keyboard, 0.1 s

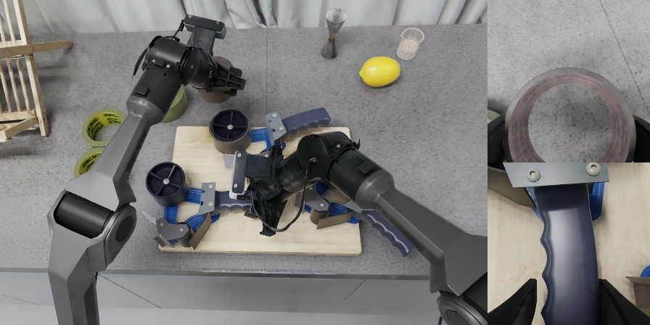R -30 663 273, -51 86 3, 11 3 99, 41. L -102 606 527, 15 82 55, 94 6 -34, 82. Camera 722, -6 88 47, 100 7 0

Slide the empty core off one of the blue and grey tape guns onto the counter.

R> x16 L> d3 f11 w7 k1 x11
